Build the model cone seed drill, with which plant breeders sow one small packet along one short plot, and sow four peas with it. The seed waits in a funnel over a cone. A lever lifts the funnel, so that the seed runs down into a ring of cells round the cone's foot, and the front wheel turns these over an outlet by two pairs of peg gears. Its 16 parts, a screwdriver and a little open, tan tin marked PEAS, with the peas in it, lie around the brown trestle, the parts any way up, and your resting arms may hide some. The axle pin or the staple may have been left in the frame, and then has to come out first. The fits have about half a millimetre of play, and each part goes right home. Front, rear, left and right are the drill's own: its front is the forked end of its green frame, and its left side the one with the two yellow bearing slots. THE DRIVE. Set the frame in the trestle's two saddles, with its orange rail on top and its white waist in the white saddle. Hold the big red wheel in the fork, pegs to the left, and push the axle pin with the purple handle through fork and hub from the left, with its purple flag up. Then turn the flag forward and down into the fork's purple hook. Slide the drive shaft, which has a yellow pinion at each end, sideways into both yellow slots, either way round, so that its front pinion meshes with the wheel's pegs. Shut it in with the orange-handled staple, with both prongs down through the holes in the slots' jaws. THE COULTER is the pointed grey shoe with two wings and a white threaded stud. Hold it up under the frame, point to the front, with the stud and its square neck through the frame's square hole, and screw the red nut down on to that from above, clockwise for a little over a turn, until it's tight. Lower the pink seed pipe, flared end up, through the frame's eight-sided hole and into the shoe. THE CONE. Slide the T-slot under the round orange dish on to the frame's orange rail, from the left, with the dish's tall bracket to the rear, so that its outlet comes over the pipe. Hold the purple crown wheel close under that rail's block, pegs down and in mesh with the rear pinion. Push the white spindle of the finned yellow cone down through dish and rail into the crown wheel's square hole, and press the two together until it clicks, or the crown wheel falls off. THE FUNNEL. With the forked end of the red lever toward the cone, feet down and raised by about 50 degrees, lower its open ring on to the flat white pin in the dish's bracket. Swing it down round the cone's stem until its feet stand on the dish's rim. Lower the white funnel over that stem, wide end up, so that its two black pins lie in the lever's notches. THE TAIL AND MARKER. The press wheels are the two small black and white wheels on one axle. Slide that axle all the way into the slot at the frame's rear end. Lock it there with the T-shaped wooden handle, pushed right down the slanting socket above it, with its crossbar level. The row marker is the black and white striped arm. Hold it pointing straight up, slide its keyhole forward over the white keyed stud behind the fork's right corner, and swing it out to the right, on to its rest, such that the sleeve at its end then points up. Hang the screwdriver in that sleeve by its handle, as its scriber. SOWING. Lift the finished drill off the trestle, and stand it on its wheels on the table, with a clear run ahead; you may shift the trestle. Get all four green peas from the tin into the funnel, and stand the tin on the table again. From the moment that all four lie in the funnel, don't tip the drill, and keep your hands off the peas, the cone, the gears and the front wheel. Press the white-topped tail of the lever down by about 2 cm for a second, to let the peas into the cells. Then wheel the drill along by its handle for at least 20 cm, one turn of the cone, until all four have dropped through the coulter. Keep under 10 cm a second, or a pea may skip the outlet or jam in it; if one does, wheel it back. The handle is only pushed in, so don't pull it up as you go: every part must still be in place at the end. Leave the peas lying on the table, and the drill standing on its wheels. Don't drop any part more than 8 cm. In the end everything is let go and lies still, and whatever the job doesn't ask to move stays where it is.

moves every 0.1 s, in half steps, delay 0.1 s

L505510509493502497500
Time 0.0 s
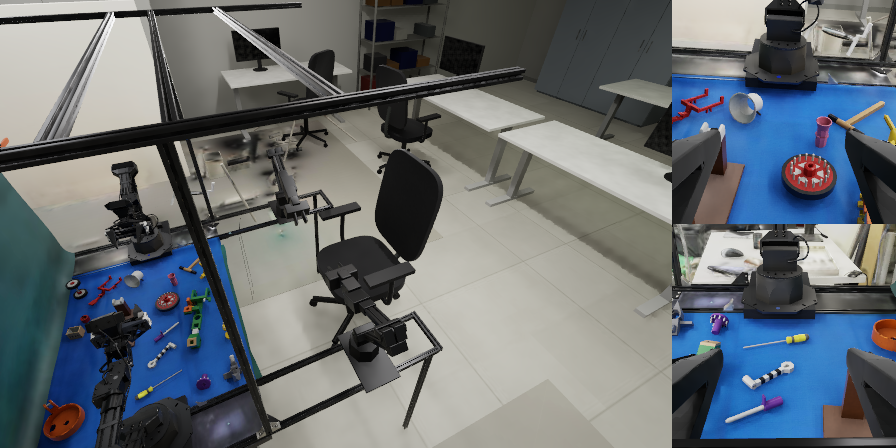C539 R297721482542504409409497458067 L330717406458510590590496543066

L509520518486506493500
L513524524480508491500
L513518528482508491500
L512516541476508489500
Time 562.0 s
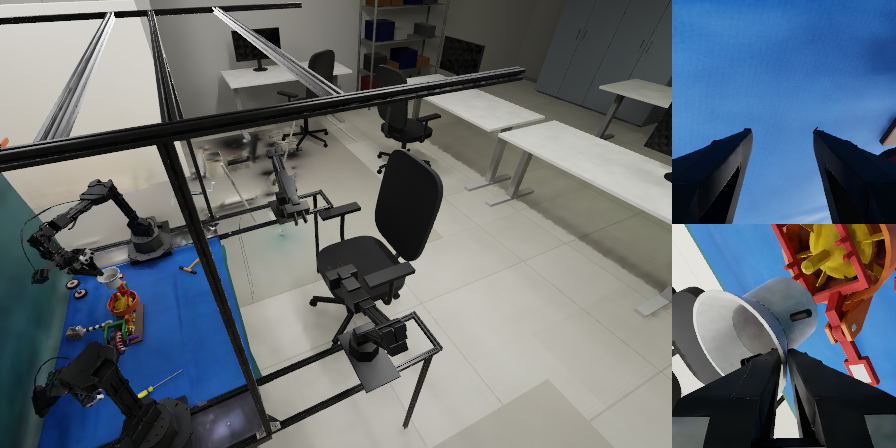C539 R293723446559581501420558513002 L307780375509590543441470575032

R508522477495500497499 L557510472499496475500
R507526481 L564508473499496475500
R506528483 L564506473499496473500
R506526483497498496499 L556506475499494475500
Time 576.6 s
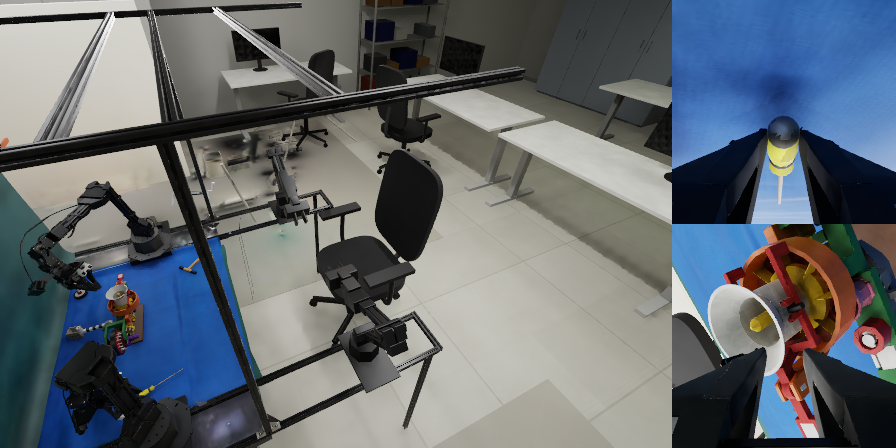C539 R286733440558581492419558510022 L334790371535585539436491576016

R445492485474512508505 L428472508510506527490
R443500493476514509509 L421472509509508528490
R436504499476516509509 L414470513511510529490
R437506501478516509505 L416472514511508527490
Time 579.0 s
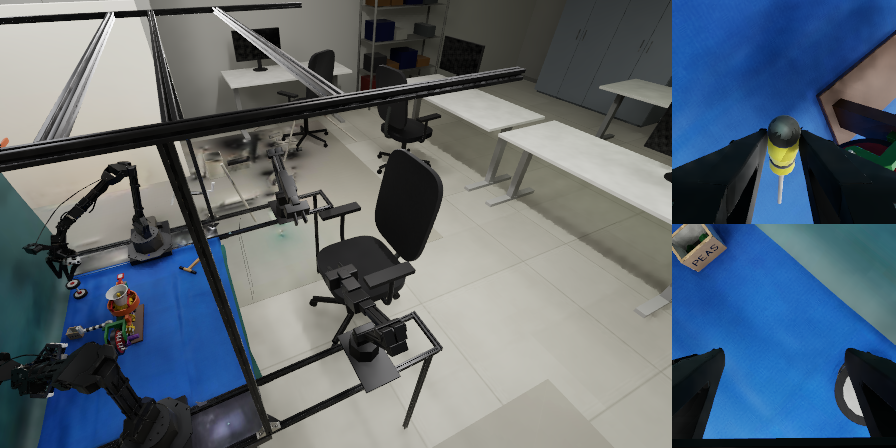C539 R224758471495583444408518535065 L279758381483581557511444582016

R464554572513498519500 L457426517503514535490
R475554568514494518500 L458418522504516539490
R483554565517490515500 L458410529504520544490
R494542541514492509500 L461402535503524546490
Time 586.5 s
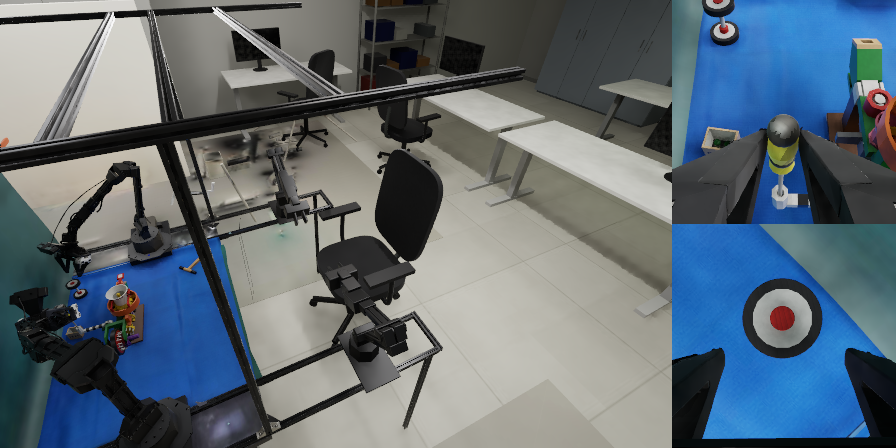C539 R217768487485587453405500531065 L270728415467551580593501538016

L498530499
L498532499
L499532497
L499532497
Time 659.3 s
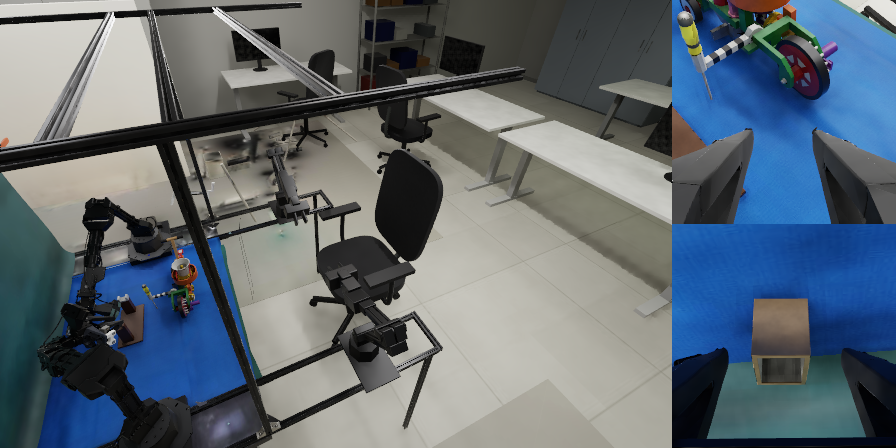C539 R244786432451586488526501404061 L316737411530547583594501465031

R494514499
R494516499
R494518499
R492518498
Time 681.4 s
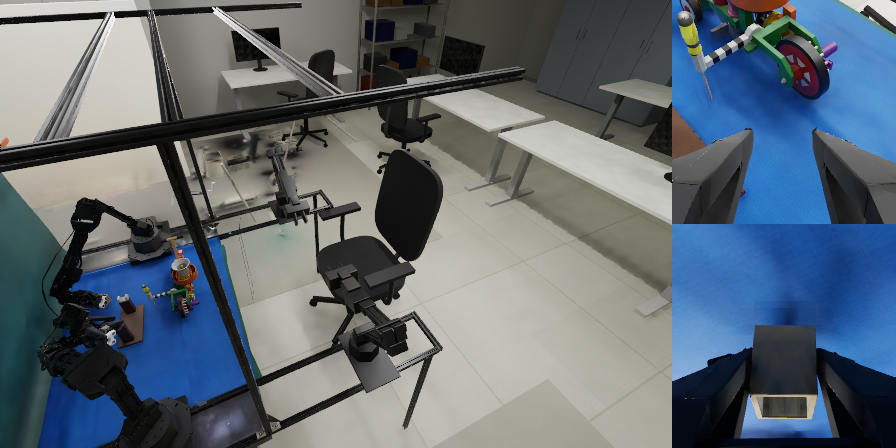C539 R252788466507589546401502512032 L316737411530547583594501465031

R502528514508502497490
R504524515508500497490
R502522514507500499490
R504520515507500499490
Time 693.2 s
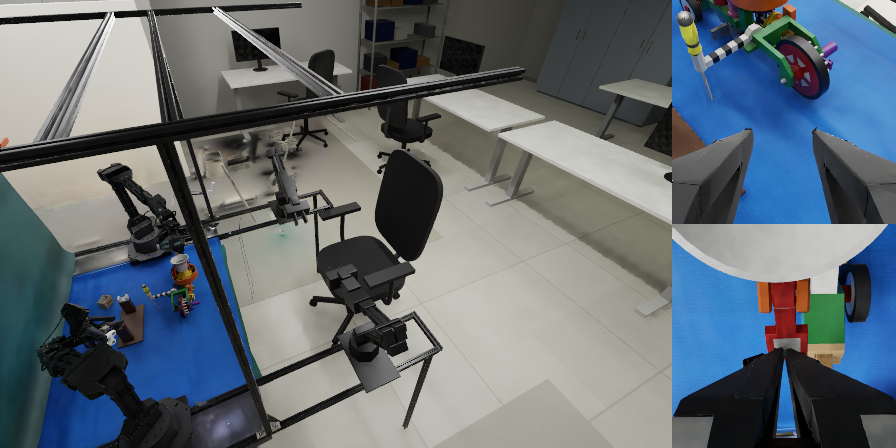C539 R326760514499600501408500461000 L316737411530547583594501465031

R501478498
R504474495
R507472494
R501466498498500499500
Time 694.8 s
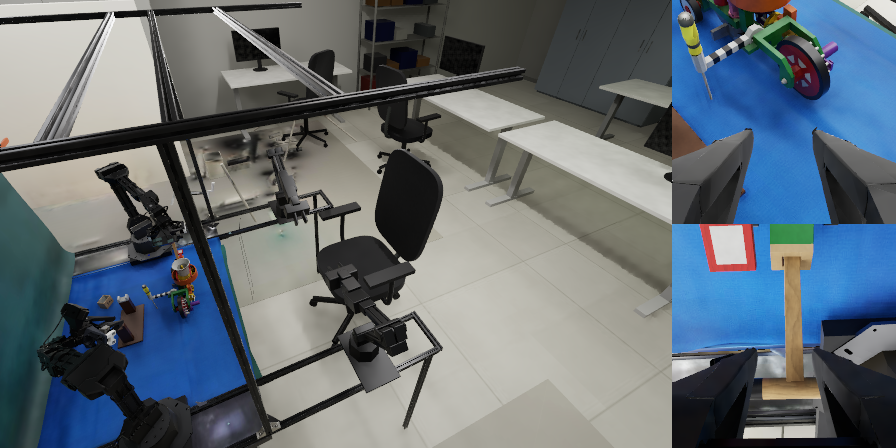C539 R315753524491598520408500461029 L316737411530547583594501465031

R489510508506502501500
R488510507506502501500
R488512507505500503500
R493508506
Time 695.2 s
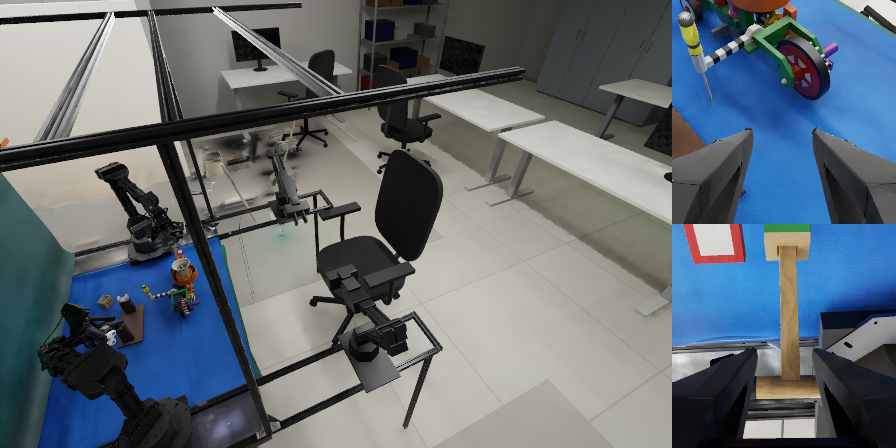C539 R313755526490597523408500461029 L316737411530547583594501465031

R497504501
hold
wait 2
R502520501500502496500
R504536500497502492500
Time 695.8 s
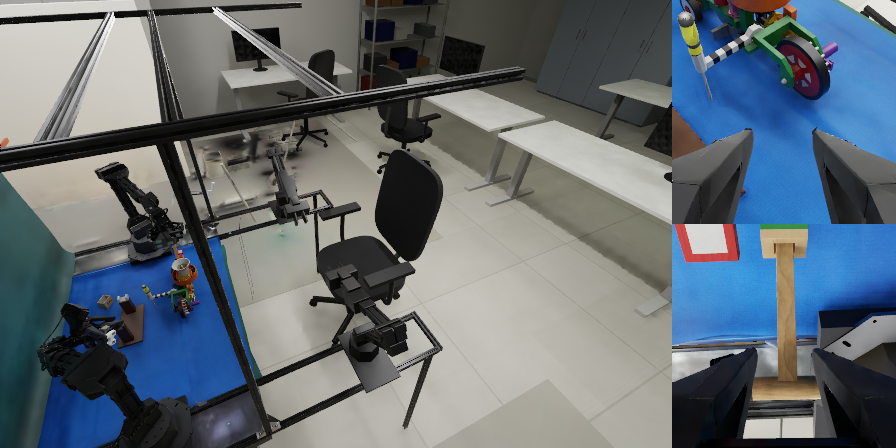C539 R313756527490597524408500461029 L316737411530547583594501465031

R505530498498502495500
R498528504
R492528507
R491530509504500502500
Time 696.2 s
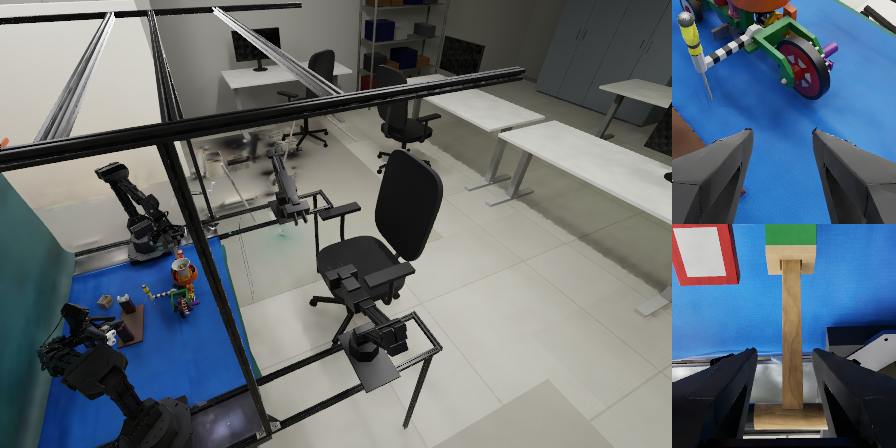C539 R313761527493597522408502462029 L316737411530547583594501465031

R495522506
R496520505
R496518505
R495520506503500504500
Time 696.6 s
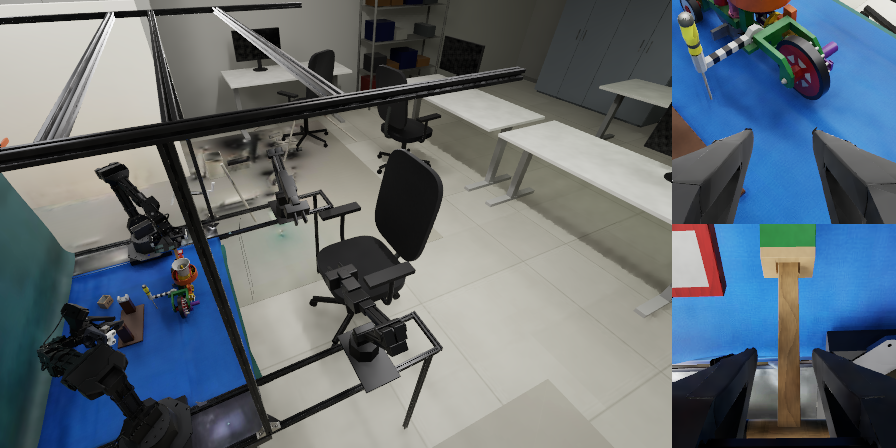C539 R312764528493597523408502462029 L316737411530547583594501465031

R495518506
R495516506
R495516506503500504500
R497512505
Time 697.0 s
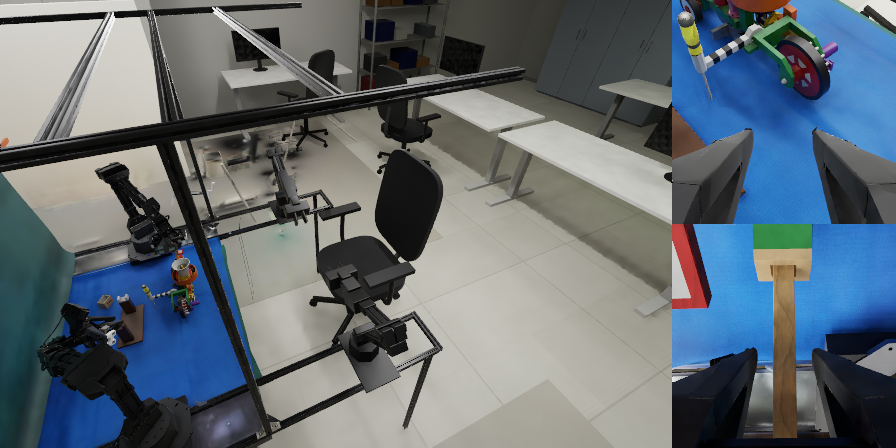C539 R311767529492597524407502462029 L316737411530547583594501465031

R498508504
R498506504
R500504504
R501504503
R501504503
hold
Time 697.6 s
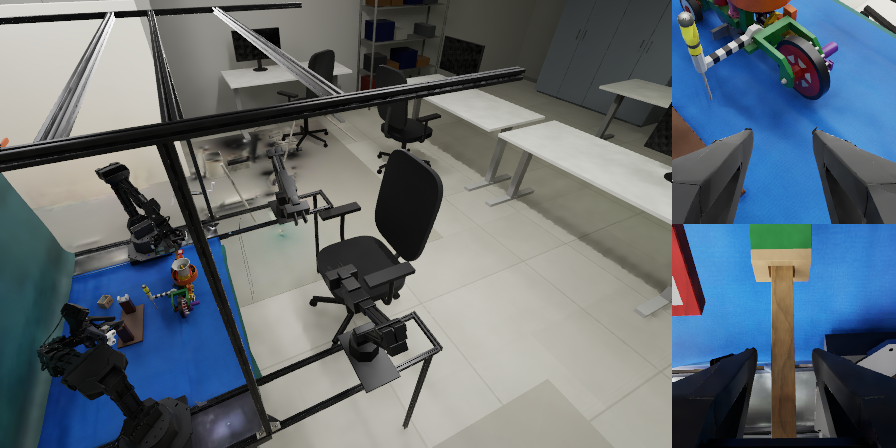C539 R311768529491597524408501462029 L316737411530547583594501465031

hold
hold
hold
R500500500500500500471
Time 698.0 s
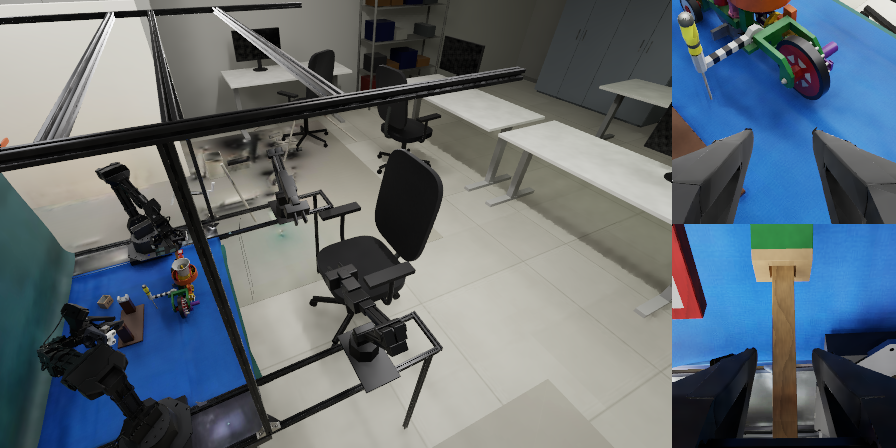C539 R311768529491596525408501462029 L316737411530547583594501465031

R500500500500500500471
R500500500500500500484
R500500500500500500490
R500500500500500500490
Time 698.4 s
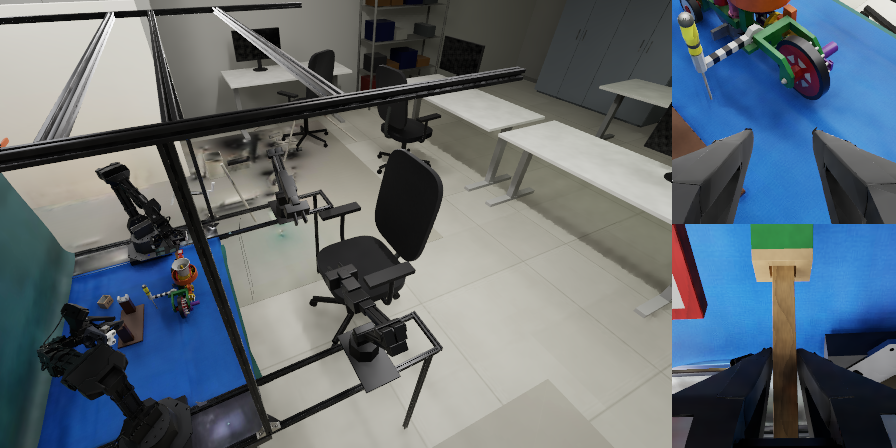C539 R311768529491596525408501462011 L316737411530547583594501465031

R500500500500500500490
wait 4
R500500496
R502502490
R505502480
R508502473
R511502468
R512502466
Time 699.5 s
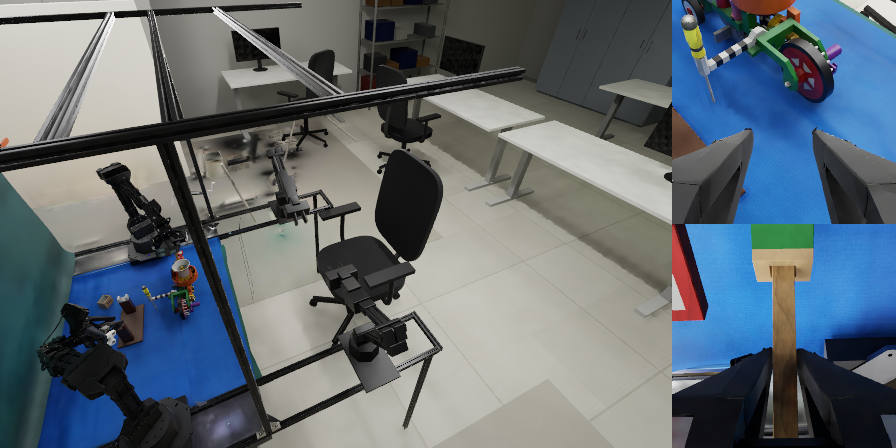C539 R312768527491596525408501462011 L316737411530547583594501465031

R513502464
R512502466
R512502466
R513502464
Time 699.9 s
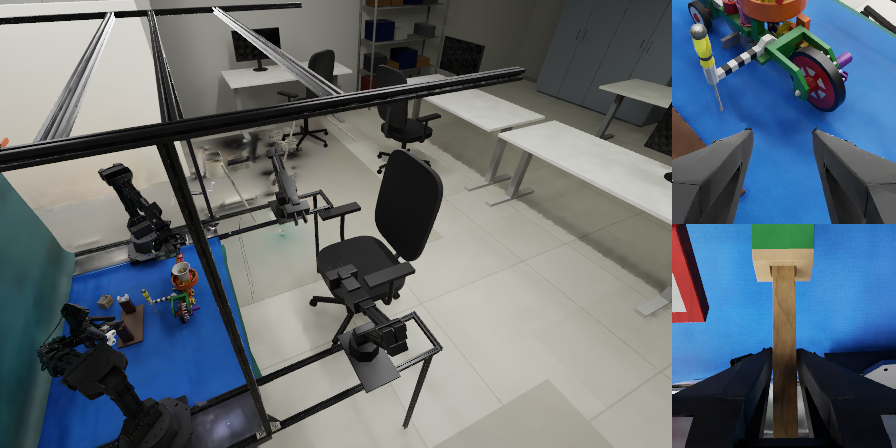C539 R314768523491596525408501462011 L316737411530547583594501465031

R511502463
R511502463
R511502463
R511502463
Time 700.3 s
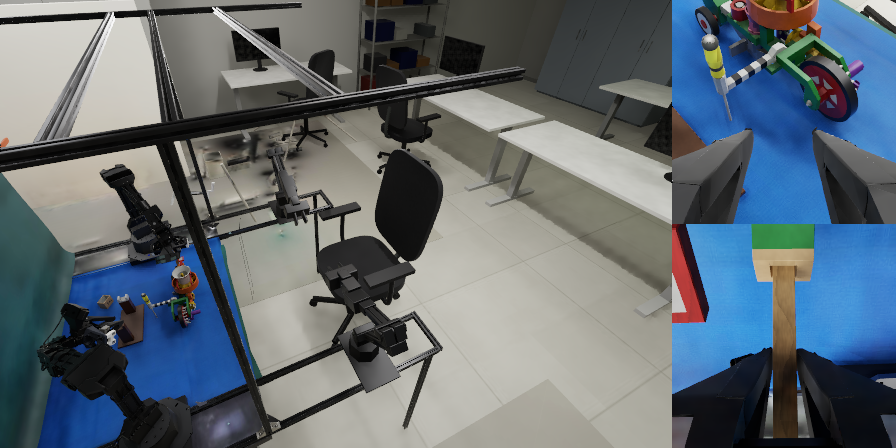C539 R316768518491596525408501462011 L316737411530547583594501465031

R511502463
R511502463
R511502463
R512500461
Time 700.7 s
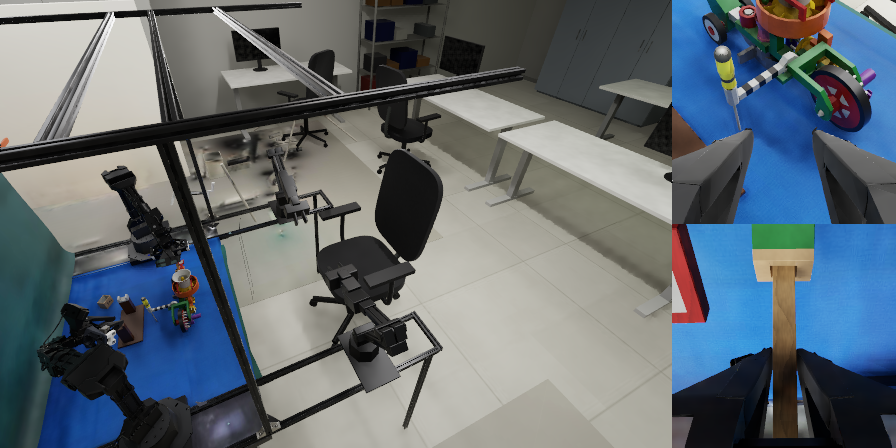C539 R318768513491596525408501462011 L316737411530547583594501465031

R511500463
R511502463
R511502463
R511500463
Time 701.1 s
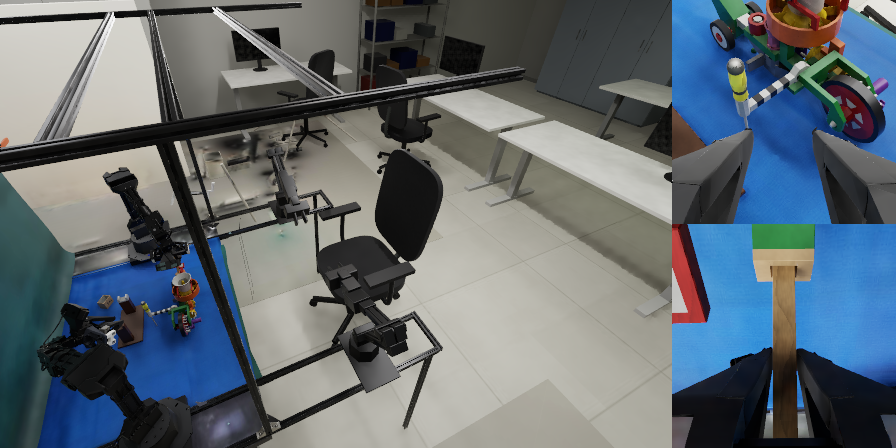C539 R321768507491596525408501462011 L316737411530547583594501465031

R511502463
R511502463
R509500462
R511500463
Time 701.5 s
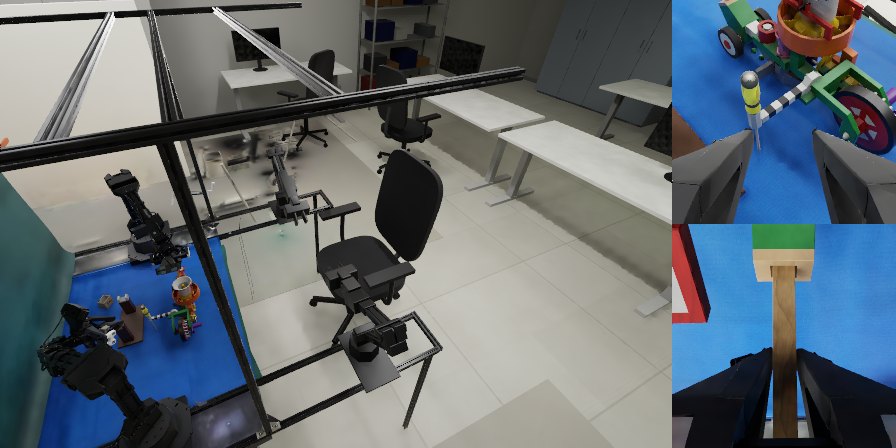C539 R323768503491596525408501462011 L316737411530547583594501465031

R511502463
R511500463
R509502462
R509500462
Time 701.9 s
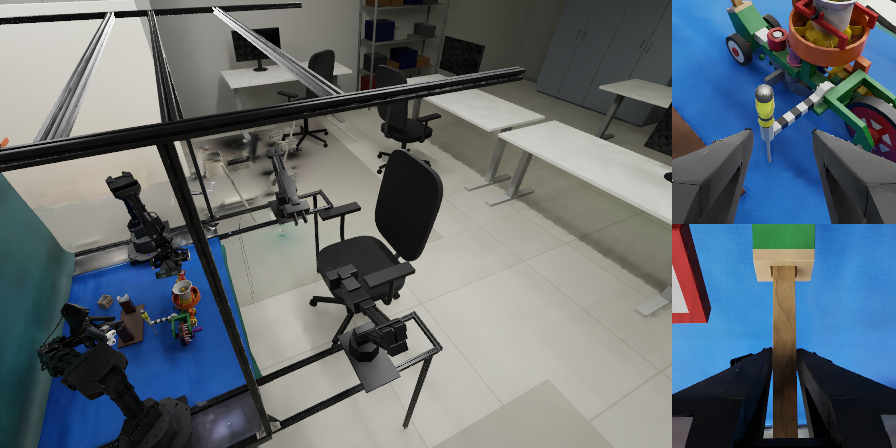C539 R325768497491596525408501462011 L316737411530547583594501465031

R509502462
R509500462
R509500462500500500490
R509500462
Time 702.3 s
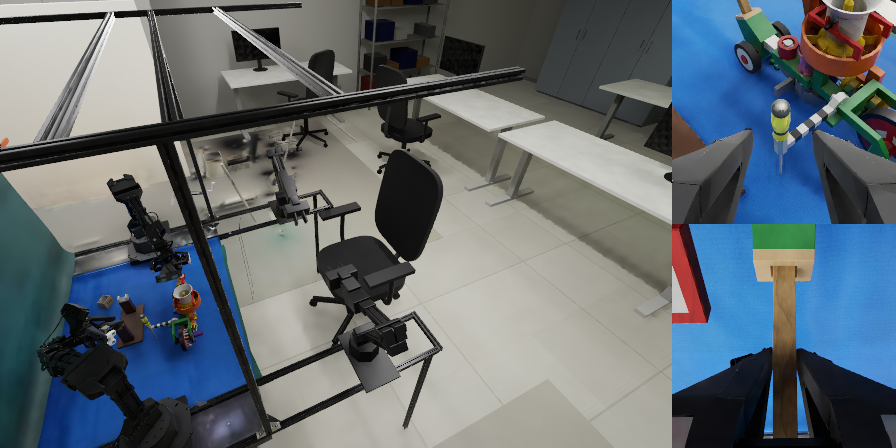C539 R327768492491596526408501462011 L316737411530547583594501465031

R509502462
R508500464
R508502464
R508502464
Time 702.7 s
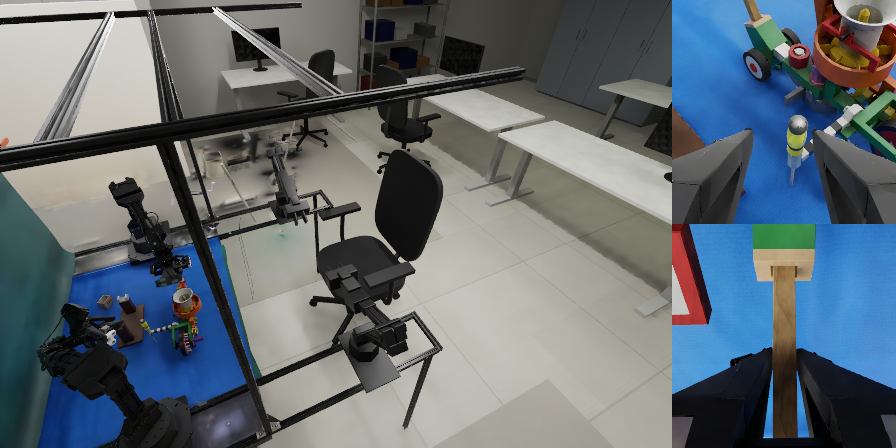C539 R329768488490596526408501462011 L316737411530547583594501465031

R508500464
R508500464
R509500462
R507500461
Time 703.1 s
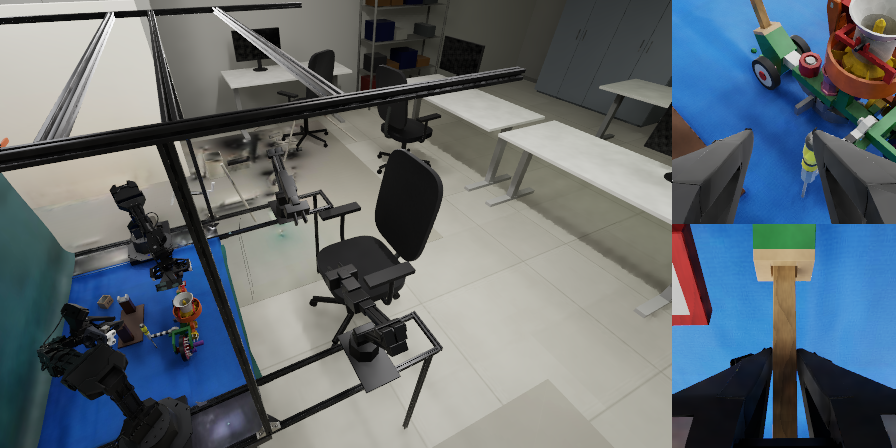C539 R331768483490596526408501462011 L316737411530547583594501465031

R508500464
R508500464
R502500472
R503500475
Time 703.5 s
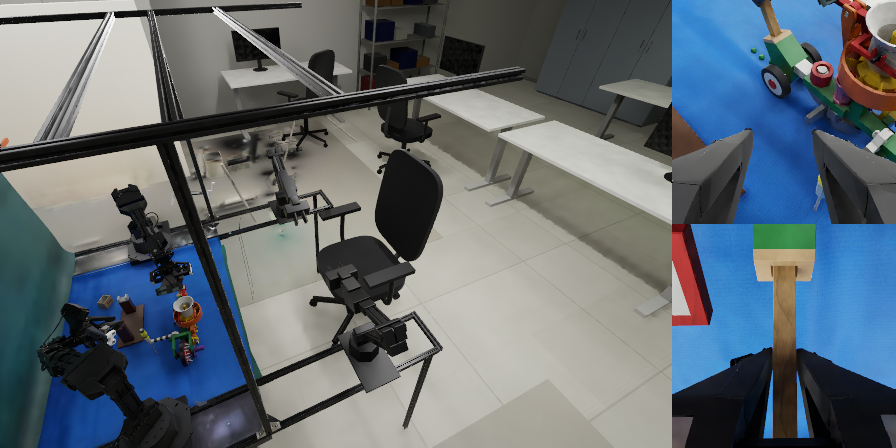C539 R333768478490596526408501462011 L316737411530547583594501465031

R503500475
R504500473
R500500480
R500500480
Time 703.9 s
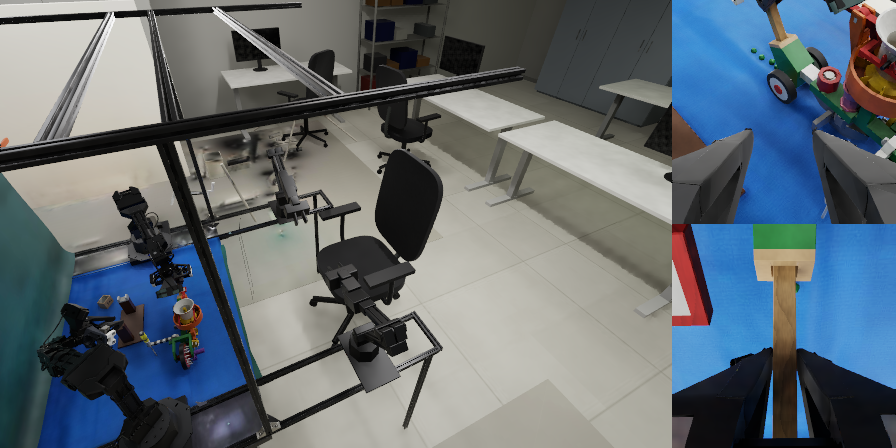C539 R335768476490596526408501462011 L316737411530547583594501465031

R501500478
R505502476
R503502479
R501502485
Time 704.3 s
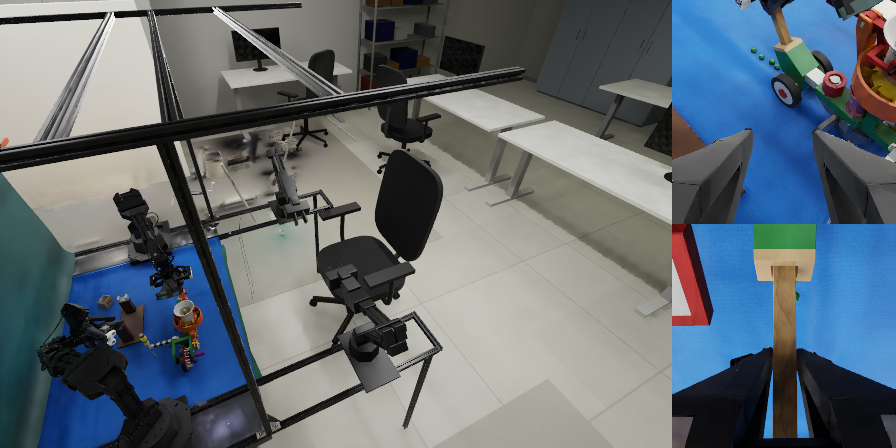C539 R335768474490596526408501462011 L316737411530547583594501465031

R496500489
R495502491
R497502492
R497502492
R495502491
R495502491
R495502491
R495502491
R495502491
R495502491
R495502491
R495502491
R495502491496500498520
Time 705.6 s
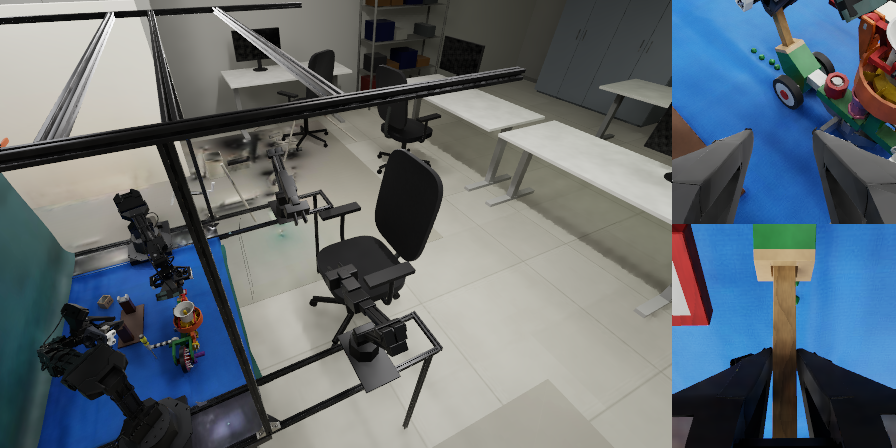C539 R336768473490596526408501462011 L316737411530547583594501465031

R495502491496500498520
R495498491498500499514
R496488494
R498488495
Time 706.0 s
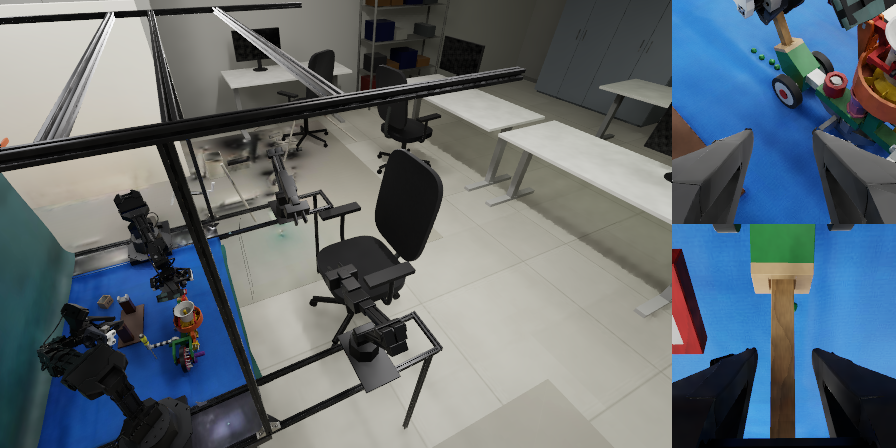C539 R335770473490596526408501461029 L316737411530547583594501465031

R499488493
R502490496
R501474503502500501500
R499458511507500503500
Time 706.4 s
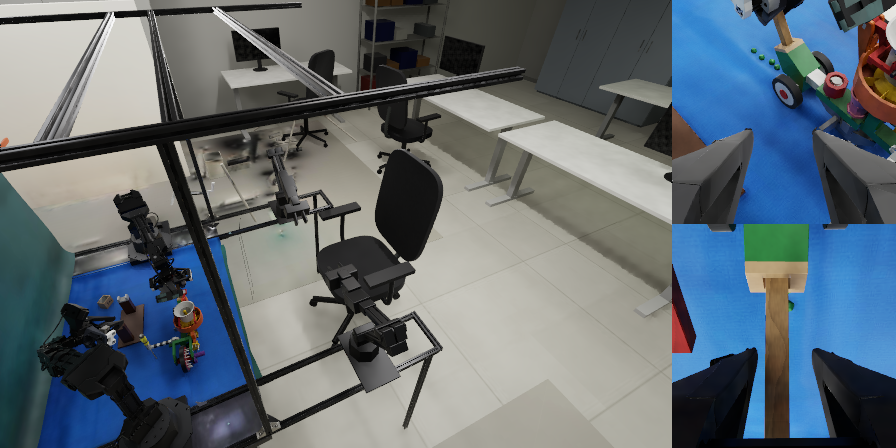C539 R335769472489596526408501461029 L316737411530547583594501465031

R503446504505500503500
R507440494
R512446484497500496500
R516454481495502496500
